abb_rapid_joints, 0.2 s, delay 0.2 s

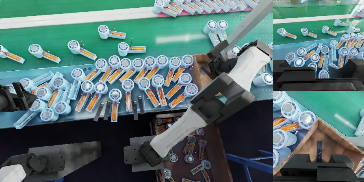R joints -52 141 129 -73 -24 -87, 323 -604 42, 37 20 -91, 56 -82 5, 17. L joints 4 54 47 -38 9 8, 256 225 159, 71 -11 -70, -14 -99 2, 74. Camera 71 -192 671, 32 -3 -95, -10 -100 0
T_ROB_R: MoveAbsJ [-52.5,141.4,128.7,-73.2,-24.1,-86.7], vmax, fine, tool0;
T_ROB_R: g_MoveTo 17.1;
T_ROB_L: MoveAbsJ [3.7,53.9,46.8,-37.8,9.2,7.6], vmax, fine, tool0;
T_ROB_L: g_MoveTo 74.0;

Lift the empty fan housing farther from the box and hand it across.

T_ROB_R: MoveAbsJ [-48.6,104.9,90.4,-62.6,-23.1,-73.6], vmax, fine, tool0;
T_ROB_R: g_MoveTo 12.0;
T_ROB_L: MoveAbsJ [19.5,24.2,21.9,-42.0,33.3,27.9], vmax, fine, tool0;
